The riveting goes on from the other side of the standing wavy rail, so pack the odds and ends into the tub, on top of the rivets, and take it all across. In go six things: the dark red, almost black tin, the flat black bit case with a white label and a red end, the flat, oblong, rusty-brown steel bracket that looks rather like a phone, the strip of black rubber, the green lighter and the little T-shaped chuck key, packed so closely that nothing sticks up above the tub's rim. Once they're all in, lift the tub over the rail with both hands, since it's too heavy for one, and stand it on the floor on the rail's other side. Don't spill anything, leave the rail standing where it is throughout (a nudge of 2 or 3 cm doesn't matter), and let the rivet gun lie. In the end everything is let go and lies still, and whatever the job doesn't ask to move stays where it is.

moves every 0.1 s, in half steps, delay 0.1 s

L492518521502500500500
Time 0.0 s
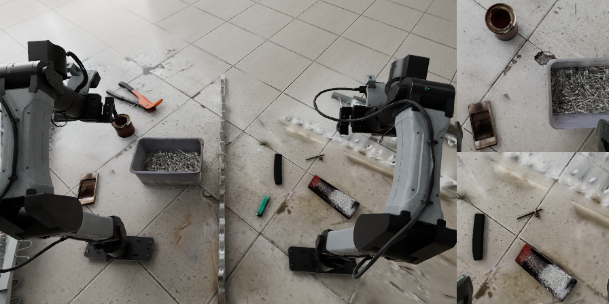C556 R589636357503588547600499494098 L412635365502589545600499498098

L485534543506498502500
L474566572508498501500
L466582597512498503500
L457594614514496503500
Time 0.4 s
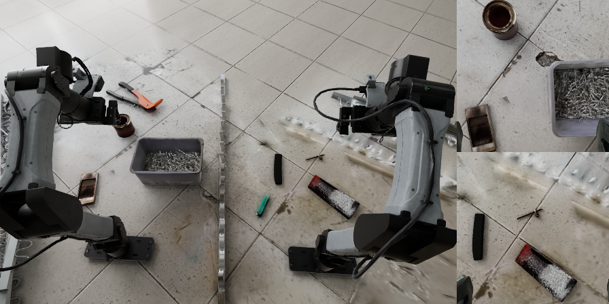C556 R589636357503588547600499494098 L411643369502590543600498498098

L456594622516498505500
L454590624520498504500
L452590624520498504500
L453588620520498504500
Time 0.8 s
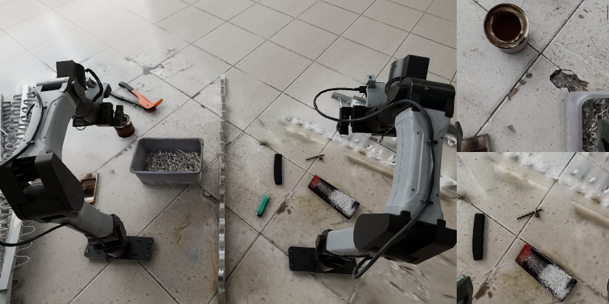C556 R589636357503588547600499494098 L405663383501590543600499501098

L457588618518498505500
L466572597516498503500
L470556579514500503500
L480526552512500503500
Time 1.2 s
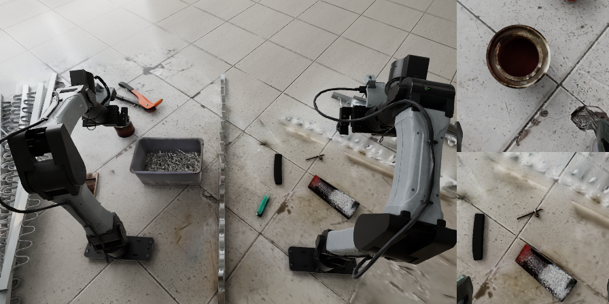C556 R589636357503588547600499494098 L399679397500590545600499502098

L487506533510500501500
L492496521508500501500
L493496515506500502500
L495498512506500502500
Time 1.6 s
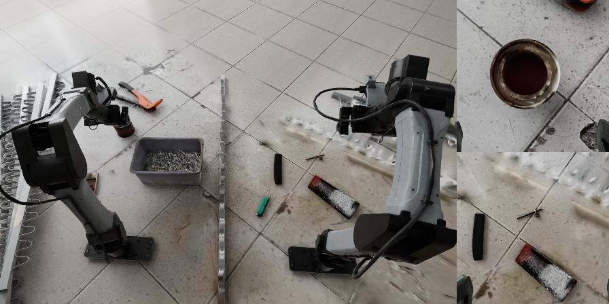C556 R589636357503588547600499494098 L398681401499588547600500503098

L495498512
L497500508
L496502504
L498504502
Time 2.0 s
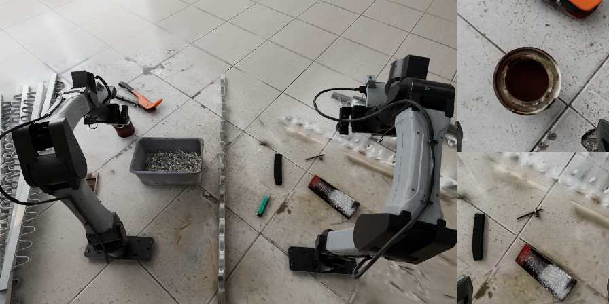C556 R589636357503588547600499494098 L397680403498587549600501503098

L500504500
L502504498
L502502498
hold
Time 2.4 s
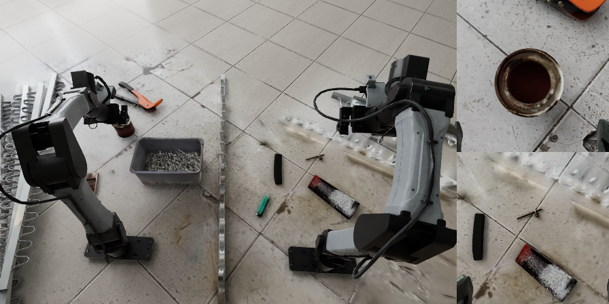C556 R589636357503588547600499494098 L397681403498587549600501503098

hold
L499526516
L497550534502502500500
L498574546
L500582552
L502564546504500500500
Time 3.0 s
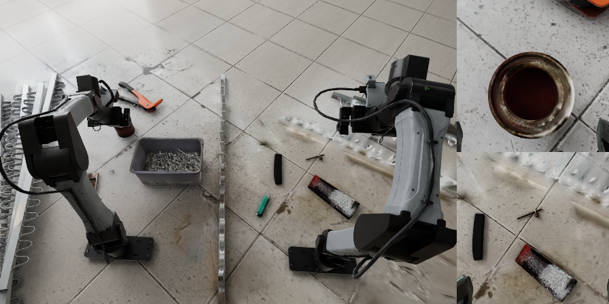C556 R589636357503588547600499494098 L396690406498588548600500503098

L499544542
L502516530506500500500
L506498522506500500500
L505490516
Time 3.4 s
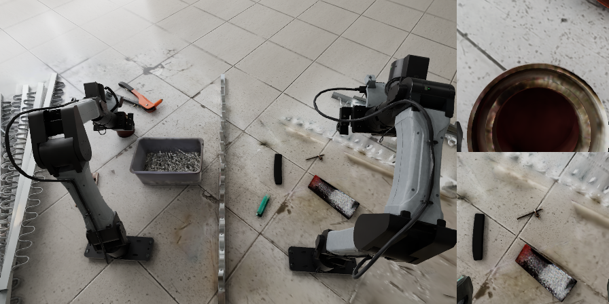C556 R589636357503588547600499494098 L395699410499588547600500503098

L507488515
L507488513
L507488513
L505488512
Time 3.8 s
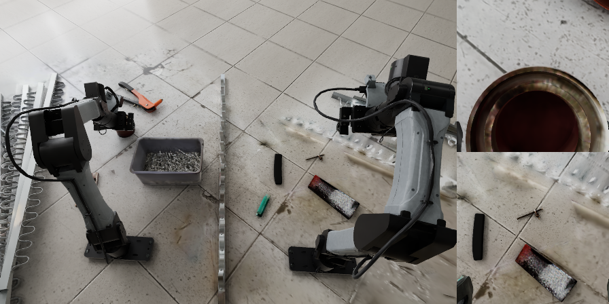C556 R589636357503588547600499494098 L396699410499588547600500502098

L503490512
L501492508
L500496504
hold
